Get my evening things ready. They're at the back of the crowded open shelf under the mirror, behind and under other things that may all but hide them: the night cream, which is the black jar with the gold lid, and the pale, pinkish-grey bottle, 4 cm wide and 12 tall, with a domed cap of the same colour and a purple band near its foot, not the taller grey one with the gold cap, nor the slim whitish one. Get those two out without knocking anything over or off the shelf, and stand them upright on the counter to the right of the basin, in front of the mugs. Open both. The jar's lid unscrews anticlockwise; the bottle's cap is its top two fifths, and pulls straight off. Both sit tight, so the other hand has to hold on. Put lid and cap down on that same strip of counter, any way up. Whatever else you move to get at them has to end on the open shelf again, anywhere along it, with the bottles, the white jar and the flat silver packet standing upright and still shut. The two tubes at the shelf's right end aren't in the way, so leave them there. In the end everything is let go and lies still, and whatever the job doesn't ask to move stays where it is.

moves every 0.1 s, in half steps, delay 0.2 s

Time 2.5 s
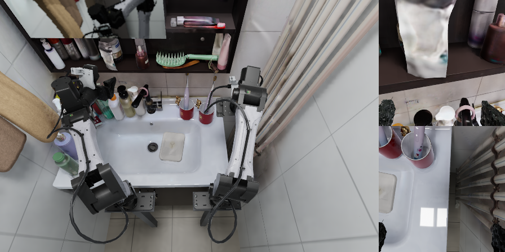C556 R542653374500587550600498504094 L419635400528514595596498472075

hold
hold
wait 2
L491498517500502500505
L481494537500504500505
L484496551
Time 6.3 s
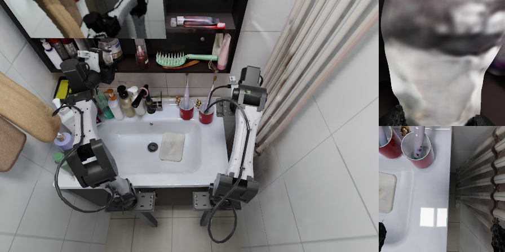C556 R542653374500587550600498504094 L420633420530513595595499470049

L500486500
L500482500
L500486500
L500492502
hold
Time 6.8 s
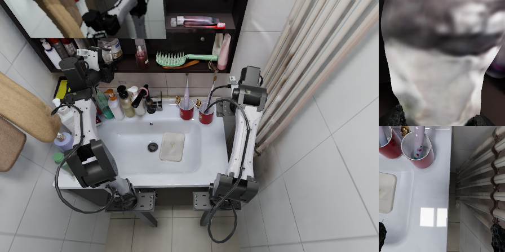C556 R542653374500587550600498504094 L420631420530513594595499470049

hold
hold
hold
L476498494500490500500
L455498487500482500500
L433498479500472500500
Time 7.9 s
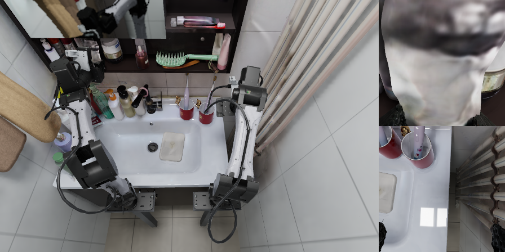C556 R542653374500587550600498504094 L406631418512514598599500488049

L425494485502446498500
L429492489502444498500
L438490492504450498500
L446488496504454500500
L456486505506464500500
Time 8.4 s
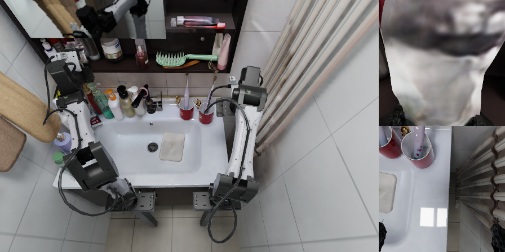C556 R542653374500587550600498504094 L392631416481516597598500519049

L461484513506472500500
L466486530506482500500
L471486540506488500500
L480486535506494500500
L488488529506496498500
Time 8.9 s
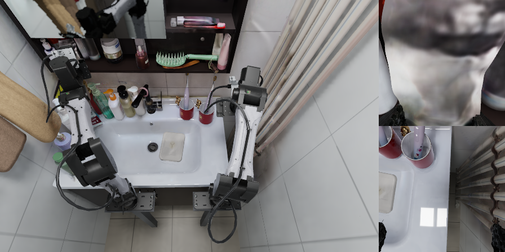C556 R542653374500587550600498504094 L384631418464516592593501537049

L492488526506498498500
L497486520506498500500
L499498514
L501506508
L502510506
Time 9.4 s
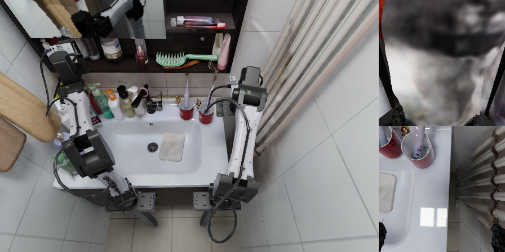C556 R542653374500587550600498504094 L381631423462515591592501539049

L502516506
L504516506
L504522506
L504524506
L504518504
L504512504506500500500
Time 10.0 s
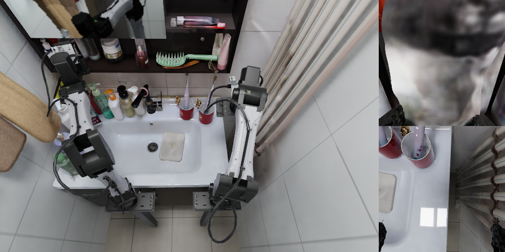C556 R542653374500587550600498504094 L381632424461516591592501539049

L504512504
L504512502
L504512502
L504512502
L504512502
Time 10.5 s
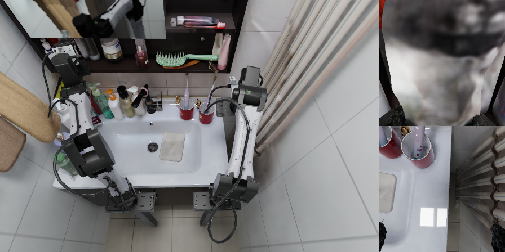C556 R542653374500587550600498504094 L381633424461515591592501539049

L504510500
L504510500
L504510498
L504510498
L504510498496502498517
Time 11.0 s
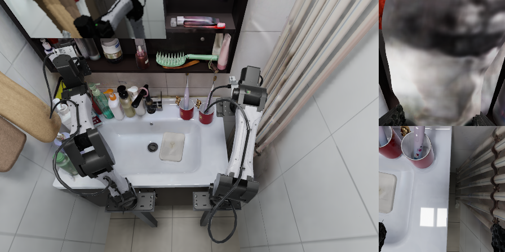C556 R542653374500587550600498504094 L381633424461512591592500540049

L504510498496502498517
L504506498496502498511
L502504498
L502504498
L502504498
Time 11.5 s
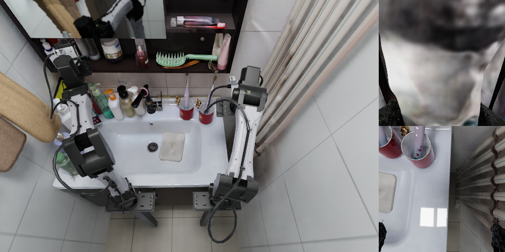C556 R542653374500587550600498504094 L381634424461512591592499540065

L502504498
hold
hold
hold
hold
L510498477
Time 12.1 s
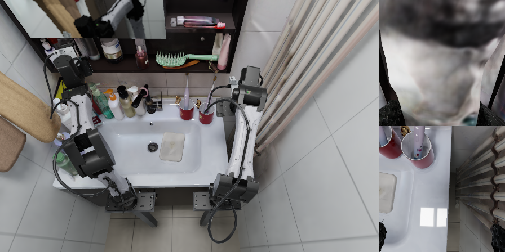C556 R542653374500587550600498504094 L381634424461513591592499540065

L518496449
L533494430500502502500
L541484423504504502500
L555474436508512505500
L564466448512516505500
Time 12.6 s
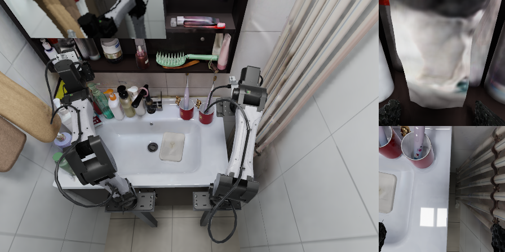C556 R542653374500587550600498504094 L385637417462518591592499539065

L579458465514522505500
L590456476516526505500
L589456482516528505500
L590458480516528505500
L590458480516528505500
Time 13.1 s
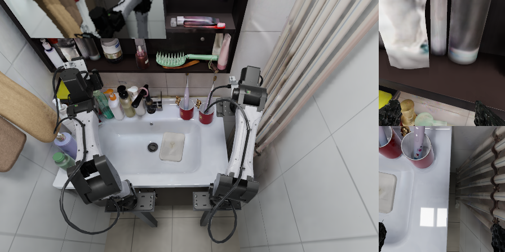C556 R542653374500587550600498504094 L399637408473521594596499528065

L594458478516528505500
L567460483516520505500
L565460482516520503511
L569462483516522503511
L586464480516526503506
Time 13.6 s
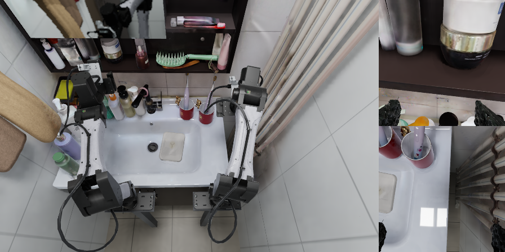C556 R542653374500587550600498504094 L415635405489520597599499512068

L565460482516520503500
L565460482516520503500
L567460483516520501500
L581462482516524501500
L582462480516524501500
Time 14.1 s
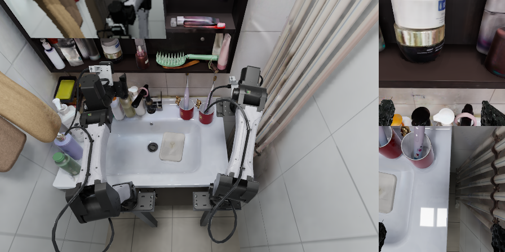C556 R542653374500587550600498504094 L429635402503520598600498497076

L569462483516520501500
L547464487516514501500
L534466502516510499500
L525466512516506499500
L521464513516504499500
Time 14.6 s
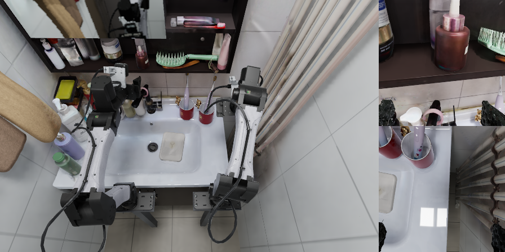C556 R542653374500587550600498504094 L444634399517520596599499483076

L512464523516502499500
L502462528516498499500
L500458532518498499500
L500448530520498499500
L500438528524498498500
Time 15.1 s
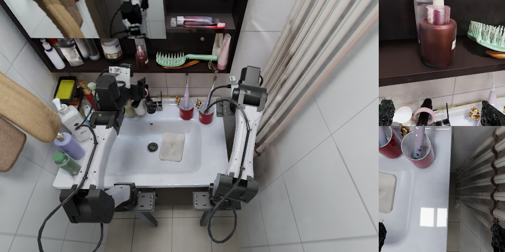C556 R542653374500587550600498504094 L448637401521523595598498479076

L500430528526498498500
L500426526528498498500
L499424522528496498500
L497422518530496498500
L497420516530496498500
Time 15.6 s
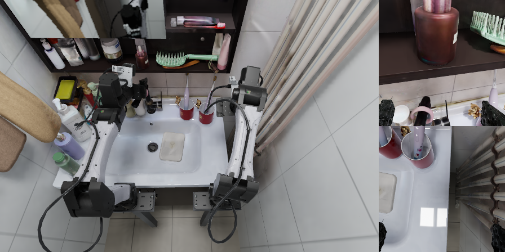C556 R542653374500587550600498504094 L448640404522526594598497478076

L495420516530496498500
L495420516530496498500
L493428514528496498500
L495444510524496498500
L495460508518496499500
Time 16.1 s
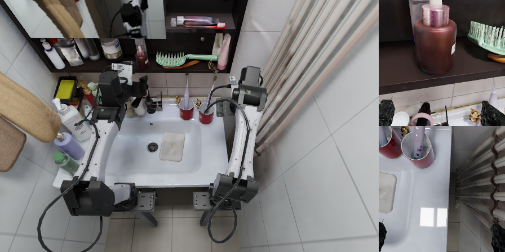C556 R542653374500587550600498504094 L449636405522522595598498478076

L498472506512498499500
L498482504508500499500
L500490502
L500494500
hold
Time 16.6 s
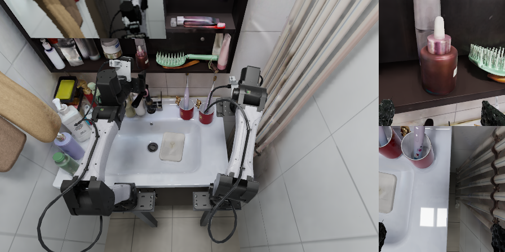C556 R542653374500587550600498504094 L448630406520514597598500480076

hold
hold
L503506516498494500500
L506510532498488500500
L506514555498486500500
L506516565500486500500
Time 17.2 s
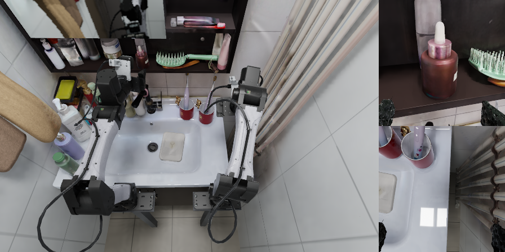C556 R542653374500587550600498504094 L448630407520513597598500480076

L499510566502488500500
L500504556504490500500
L499494542504494500500
L500490530504496500500
L500490524
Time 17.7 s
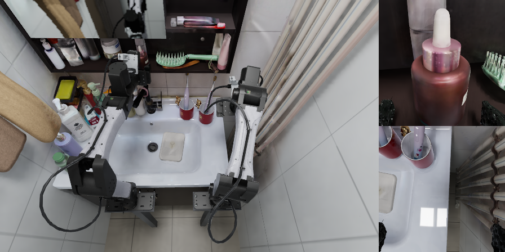C556 R542653374500587550600498504094 L450634419514516598599500485076

L502494522
L502500522
L503504516
L501504510
L502502504
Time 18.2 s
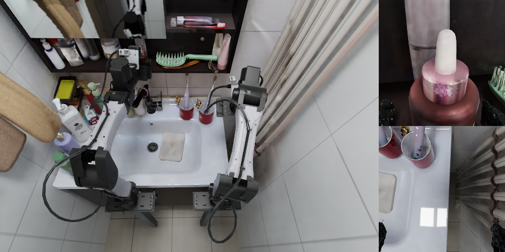C556 R542653374500587550600498504094 L450633424514514598599500486076

hold
hold
hold
L502504502
L502504502500498500460
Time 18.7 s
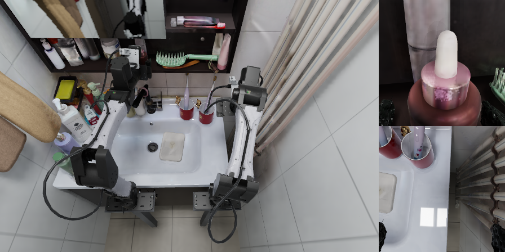C556 R542653374500587550600498504094 L450633425514514598599500486076

L500502502500498500460
L500502500500500500460
L498502500500500500460
L498502500500500500460
L498502500500500500460
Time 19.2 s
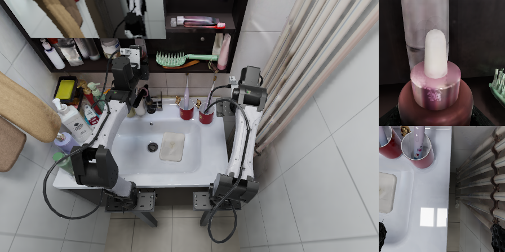C556 R542653374500587550600498504094 L451633425513514598599500487049

L498496500
L498490500
L498484500
L498478500
L498480498
L498484494
L498492494
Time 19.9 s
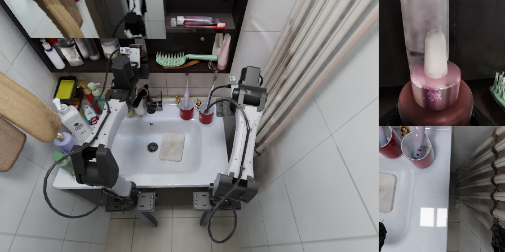C556 R542653374500587550600498504094 L451632426513513598599500487049

L498494494
L498494496
L498492496
L498492496
L498492496
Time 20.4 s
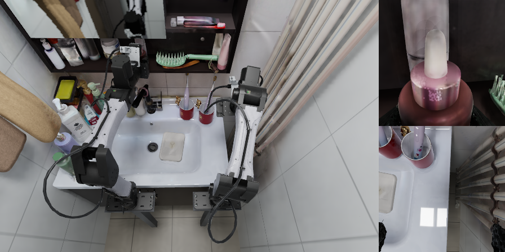C556 R542653374500587550600498504094 L451631426513514598599500487049

L500496496
L500496496
L500494496
L500494498
L500492496
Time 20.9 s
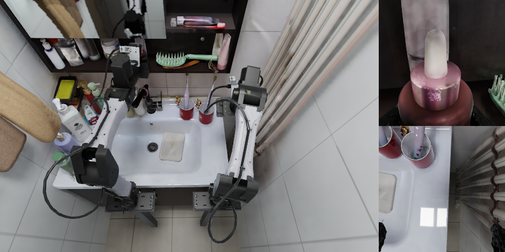C556 R542653374500587550600498504094 L451631426513514598599500487049

L500492498
L500494498
L500494498
L500494498
L500494498
L502494498
L502496498
L500496498
L500496498
L500496498
L500496498
L500496498
L486494473500494500490
L469492450500486500490
L451494430500478500490
L437510424496472500490
L443534448490476501490
L428550469486470501490
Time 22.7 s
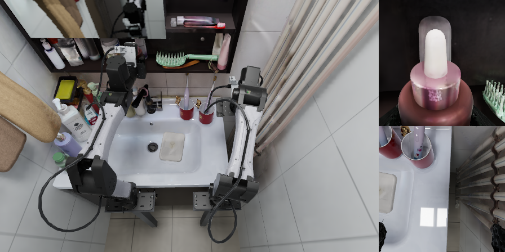C556 R542653374500587550600498504094 L448624417509508599600500491049

L415558480482466501490
L399556489482460501490
L392546491484458499490
L402538495486462499490
L404532495488462499490
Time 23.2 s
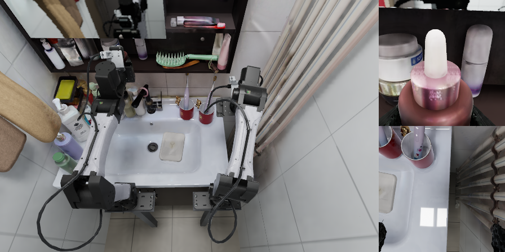C556 R542653374500587550600498504094 L435622410492508599600500508049

L400522497490462499490
L408516498490464499490
L407514510492466499490
L408522522490468499490
L409540542488474499490
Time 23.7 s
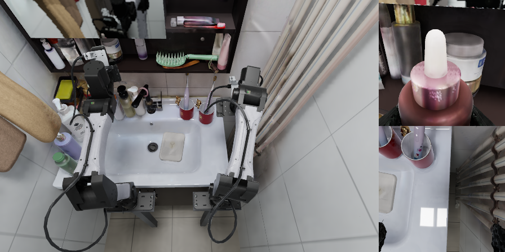C556 R542653374500587550600498504094 L418621407471509595596499529049

L414548554488480499490
L428548561490486499490
L440540562494492500490
L456526553
L465518546
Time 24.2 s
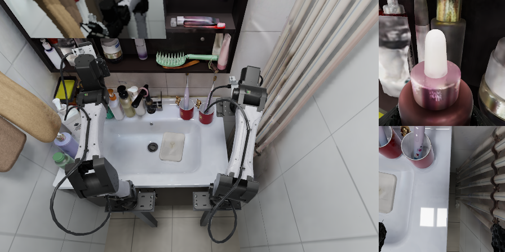C556 R542653374500587550600498504094 L404625413458514590591501542049

L471516540
L477514537
L482522531
L488526525
L491530521
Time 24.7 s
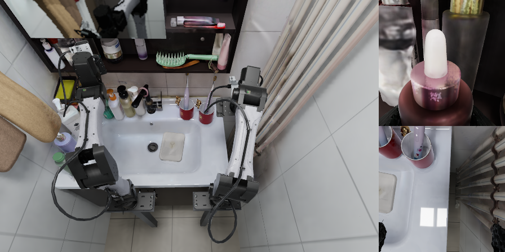C556 R542653374500587550600498504094 L398627418456514589590500544049

L489538519
L489550519
L489562519494502500490
L489562517492502499490
L491554517492502499490
